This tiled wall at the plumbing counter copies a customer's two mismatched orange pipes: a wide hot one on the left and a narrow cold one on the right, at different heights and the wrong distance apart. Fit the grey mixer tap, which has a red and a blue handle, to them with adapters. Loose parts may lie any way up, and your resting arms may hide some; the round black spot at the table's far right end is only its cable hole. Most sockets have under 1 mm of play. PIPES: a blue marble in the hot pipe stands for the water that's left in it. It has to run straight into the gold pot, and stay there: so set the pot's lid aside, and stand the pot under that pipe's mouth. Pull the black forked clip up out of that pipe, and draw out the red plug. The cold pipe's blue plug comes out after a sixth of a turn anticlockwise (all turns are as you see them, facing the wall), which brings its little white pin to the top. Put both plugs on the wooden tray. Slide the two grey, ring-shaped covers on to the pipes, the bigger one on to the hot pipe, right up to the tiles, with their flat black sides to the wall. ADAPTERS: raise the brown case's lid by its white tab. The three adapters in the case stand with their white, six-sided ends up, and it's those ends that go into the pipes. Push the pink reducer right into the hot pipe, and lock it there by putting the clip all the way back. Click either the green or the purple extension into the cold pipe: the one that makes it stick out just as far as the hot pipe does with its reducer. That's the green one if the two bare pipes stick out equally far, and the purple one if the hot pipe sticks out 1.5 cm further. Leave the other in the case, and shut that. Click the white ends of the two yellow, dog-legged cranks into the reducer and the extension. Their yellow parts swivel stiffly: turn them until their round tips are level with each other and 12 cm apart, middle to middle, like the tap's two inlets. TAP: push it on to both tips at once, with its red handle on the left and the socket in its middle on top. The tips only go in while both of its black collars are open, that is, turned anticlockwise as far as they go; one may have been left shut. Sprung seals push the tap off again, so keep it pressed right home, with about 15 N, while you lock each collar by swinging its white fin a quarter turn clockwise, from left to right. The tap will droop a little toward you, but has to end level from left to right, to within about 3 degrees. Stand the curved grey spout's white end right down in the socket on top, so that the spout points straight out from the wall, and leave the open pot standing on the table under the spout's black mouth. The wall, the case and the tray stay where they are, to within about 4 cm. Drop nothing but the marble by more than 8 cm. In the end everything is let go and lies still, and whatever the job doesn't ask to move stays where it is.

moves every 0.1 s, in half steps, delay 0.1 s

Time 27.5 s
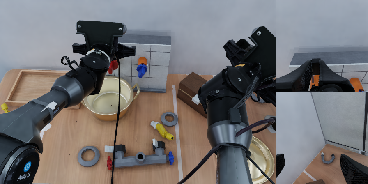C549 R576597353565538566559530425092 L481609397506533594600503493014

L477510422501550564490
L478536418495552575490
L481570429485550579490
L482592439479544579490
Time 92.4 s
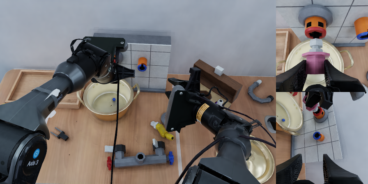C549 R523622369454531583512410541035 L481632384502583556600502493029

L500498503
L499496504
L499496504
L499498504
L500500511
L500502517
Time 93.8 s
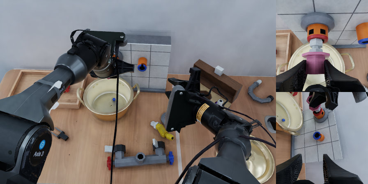C549 R523622369454531583512410541035 L480630386500585552600503494029

L500500500500500500490
L500500500500500500490
L499496499
L499496499
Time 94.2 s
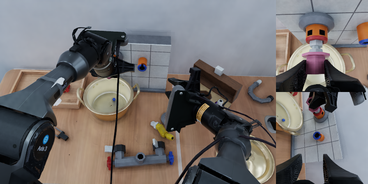C549 R523622369454531583512410541035 L480631387500586551600504493029

L499496499
L499496493
L499498487
L499498482503500500490
L499500484
L500502486504498499490
L503502486507498496490
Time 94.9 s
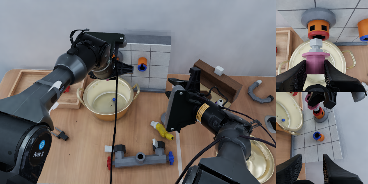C549 R523622369454531583512410541035 L479631385500586551600504494029

L506500483510500496490
L509498489509502497490
L508498500507502496490
L508498509507502496490
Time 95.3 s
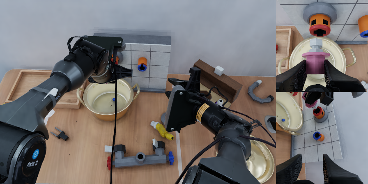C549 R523622369454531583512410541035 L479632383500584554600503494029

L508498509506502497490
L507500504
L507502501
L507502501
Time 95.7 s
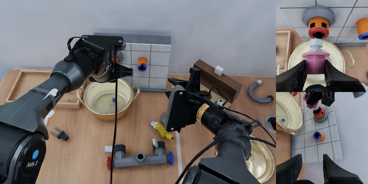C549 R523622369454531583512410541035 L479631383501583555600502494029

L507502501
L504502501
L503502500
hold
hold
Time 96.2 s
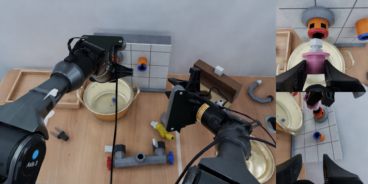C549 R523622369454531583512410541035 L480631384502583556600502494029

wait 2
L504502501
L508504503
L508504503
L504504501
L501504501
